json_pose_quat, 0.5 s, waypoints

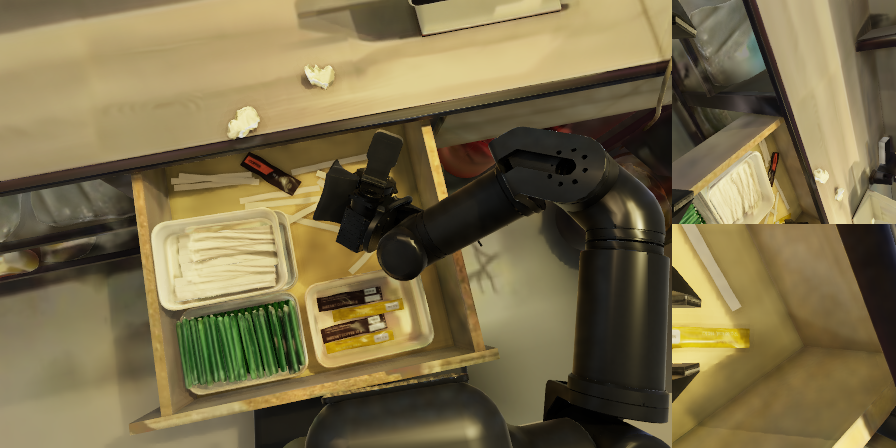R 447 -102 -132, 49 -30 -82, -52 -86 1, 41. L 253 529 180, 69 -43 -59, -50 -86 4, 105. Camera 201 27 772, 19 -4 -98, -20 -98 0
{"right": {"position": [0.447, -0.102, -0.132], "rotation": [0.084, 0.918, -0.255, 0.290], "gripper": 0.041}, "left": {"position": [0.253, 0.529, 0.180], "rotation": [0.137, 0.863, -0.222, 0.434], "gripper": 0.105}}

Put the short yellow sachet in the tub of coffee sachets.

{"right": {"position": [0.446, -0.103, -0.178], "rotation": [0.084, 0.917, -0.262, 0.288], "gripper": 0.042}}
